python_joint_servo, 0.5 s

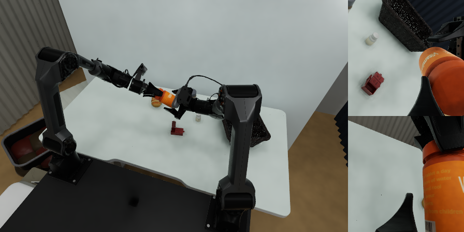R joints 17 119 -57 -70 -57 3, 367 20 224, 28 91 -31, 89 -12 44, 79. L joints -6 106 -58 -84 60 77, 361 75 252, 22 -89 -39, -54 -44 71, 53. Camera -296 -210 846, 67 22 -72, 31 -95 1
right.servo_j([0.303, 2.068, -0.997, -1.216, -0.997, 0.055])
right.gripper.move(0.079)
left.servo_j([-0.112, 1.856, -1.006, -1.458, 1.043, 1.350])
left.gripper.move(0.053)

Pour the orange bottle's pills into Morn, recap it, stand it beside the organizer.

right.servo_j([0.303, 2.068, -0.998, -1.215, -0.996, 0.053])
right.gripper.move(0.023)
left.servo_j([-0.112, 1.856, -1.007, -1.457, 1.043, 1.350])
left.gripper.move(0.043)
